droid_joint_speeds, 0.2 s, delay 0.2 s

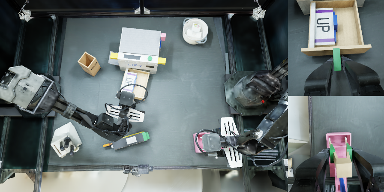R joints 53 -16 31 -17 62 57, -218 -245 170, -2 34 -94, 100 7 0, 34. L joints -26 30 11 50 72 -130, -33 55 41, 73 -17 -67, -22 -97 0, 11. Camera -236 -4 906, 25 0 -97, -1 -100 0

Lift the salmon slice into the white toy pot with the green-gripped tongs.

[0.00, 0.00, 0.00, 0.00, 0.00, 0.00, 0.48, 0.07, 0.07, -0.12, -0.01, 0.05, -0.01, 1.00]
